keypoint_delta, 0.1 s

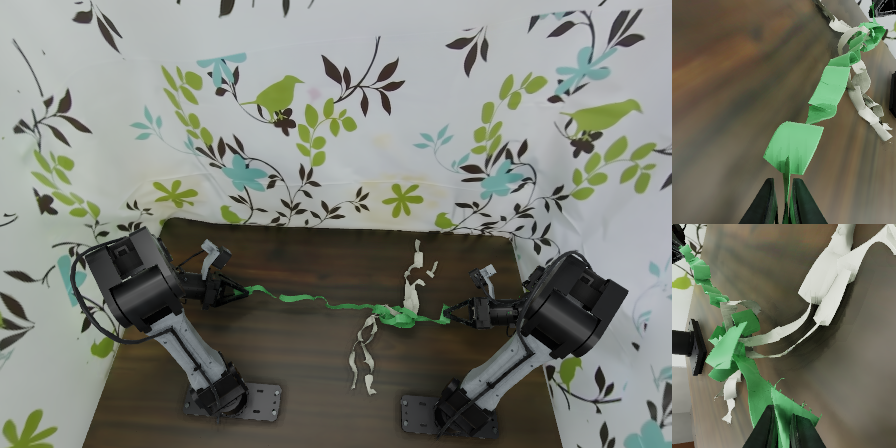R 278 832 301, -88 44 15, 47 83 32, 9. L -204 820 345, 89 45 7, 38 -64 -67, 10. Camera 898, 1 84 55, 100 -2 0

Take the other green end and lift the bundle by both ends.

R509497502506508510498492505 L490510501498504501506492488
